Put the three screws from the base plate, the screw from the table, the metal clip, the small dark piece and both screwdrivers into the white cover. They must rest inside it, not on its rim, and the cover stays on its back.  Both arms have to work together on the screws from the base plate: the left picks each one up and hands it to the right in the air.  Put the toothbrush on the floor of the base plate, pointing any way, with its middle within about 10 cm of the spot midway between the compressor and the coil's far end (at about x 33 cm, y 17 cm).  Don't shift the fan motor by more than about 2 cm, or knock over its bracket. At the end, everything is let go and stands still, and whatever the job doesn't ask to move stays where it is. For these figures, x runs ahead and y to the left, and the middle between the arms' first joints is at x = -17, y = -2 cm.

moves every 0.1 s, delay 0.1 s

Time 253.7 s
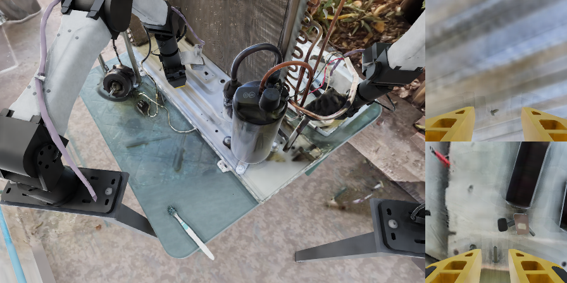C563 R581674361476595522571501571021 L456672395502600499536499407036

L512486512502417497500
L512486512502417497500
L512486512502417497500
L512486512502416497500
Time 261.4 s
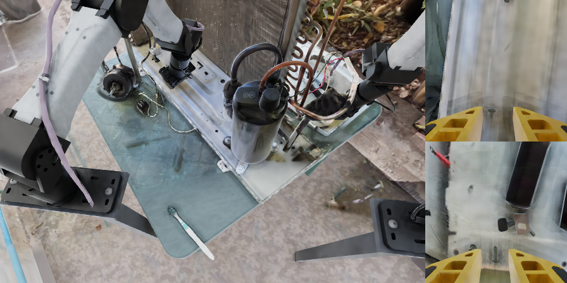C563 R581674361476595522571501571021 L453674396469591526570504571023

L497508493497500501500
L496510491497500501500
L496511491497500501500
L496511491497500501500
L496511491497499501500
L496511491497500501500
L496511491497499501500
L496511491497499501500
L496511491497499501500
L496511491497500501500
L497511492497500501500
L497510492497499501500
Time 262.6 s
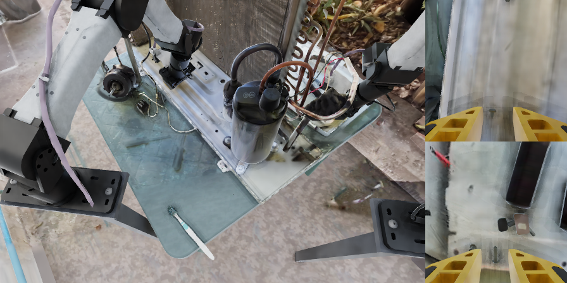C563 R581674361476595522571501571021 L453674396469591525570504571023

L498509494
L499505498
L500503499
L499503498
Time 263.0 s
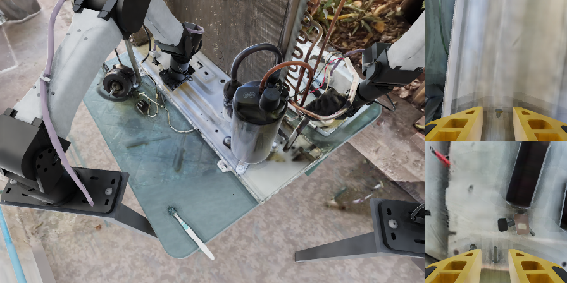C563 R581674361476595522571501571021 L452676395468592524570506571023

L499503498
L499503498
L499503497
L499503497
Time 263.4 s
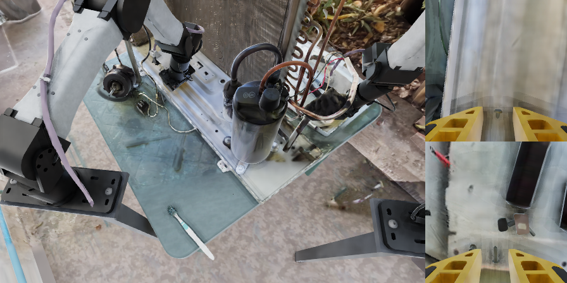C563 R581674361476595522571501571021 L453676395468592524570506571023

L499503497
L499503497499500500491
L499503497499500500491
L499503497499500500495
L498503496
L498503496
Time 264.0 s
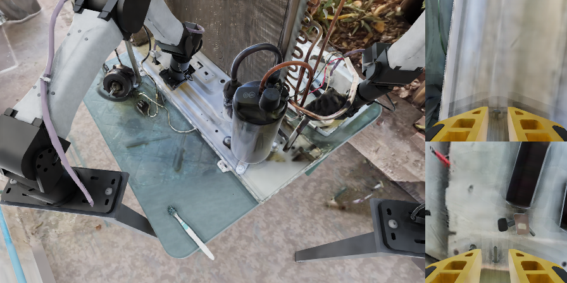C563 R581674361476595522571501571021 L453676395468592524570506571014

L499503496
L499503496499501500494
L499503496499501500494
L498502496
L498503495
L498502495
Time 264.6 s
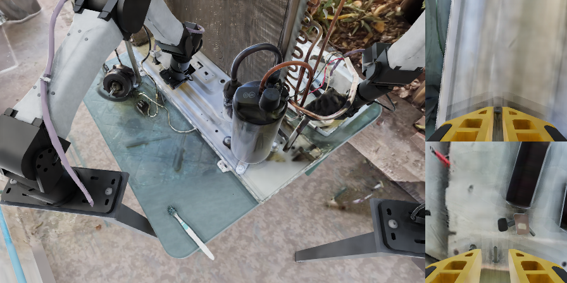C563 R581674361476595522571501571021 L453676395468592524570505572006

L498502495
L498502495
L498502495
L498502495
L498502495
L498503495
L498503495
L498502495
L498502495
L498503495495500497500
L498503495492500494500
L499503497489500491500
L499503497488500489500
L501503499489501488500
L502503499489501488500
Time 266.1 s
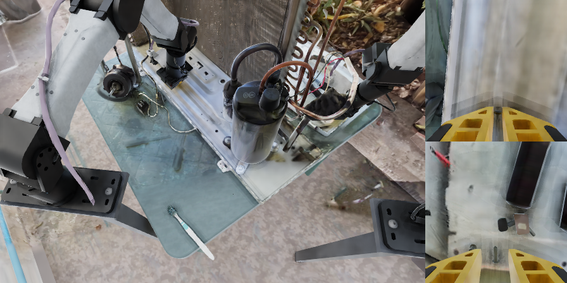C563 R581674361476595522571501571021 L452676395476596515569507572006

L502503499489501488500
L502504499489501487500
L503504499489501487500
L503504499489501487500
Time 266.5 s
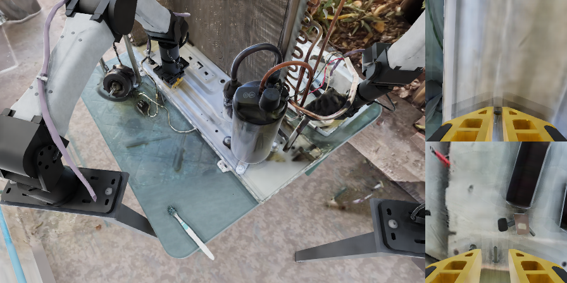C563 R581674361476595522571501571021 L452676395487599503568507573006

L503504499493502491500
L503503499497502495500
L503503499499502498500
L502503499
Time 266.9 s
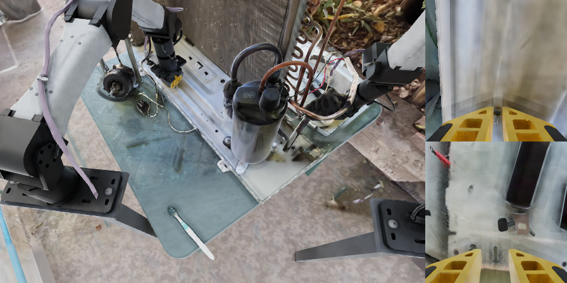C563 R581674361476595522571501571021 L452676394496600495568506573006

L502503499
L502503499
L502503499
L502503499
L502498503501501500500
L502493507502500500500
L503489509
L504486512503500499500
L505484514504501499500
L505482516505501499500
L505482516505500499500
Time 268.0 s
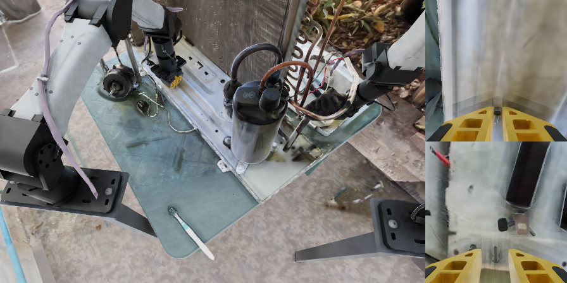C563 R581674361476595522571501571021 L452676394496600495568507573006

L505483515505500499500
L505483515504500499500
L505483515504501499500
L505483516505500499500
L505483516505500499500
L505483515505500499500
L505483514504501499500
L504484514504500499500
L505484514504500499500
L504486513504500499500
L503490510503500499500
L502496504
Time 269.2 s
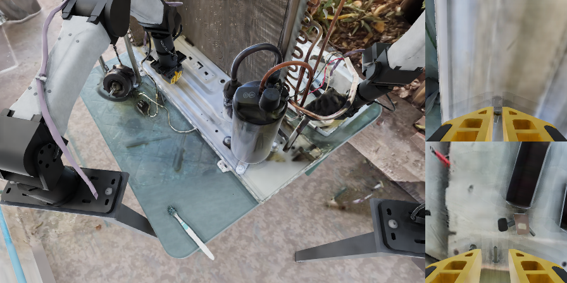C563 R581674361476595522571501571021 L453672397496600498568504573006

hold
L501502499
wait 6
R500488501 L501492507502500500500
R501476503 L503482514504500499500
